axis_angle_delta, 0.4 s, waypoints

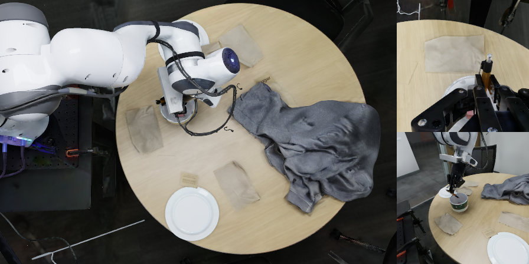R 455 35 162, -56 -12 -82, -22 97 1, 14. Camera 552 -211 1381, 0 12 -99, 100 -4 0

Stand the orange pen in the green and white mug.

position: 0.6 -0.4 -3.0; rotation: -0.47 0.61 0.64 0.9; gripper: 0.0
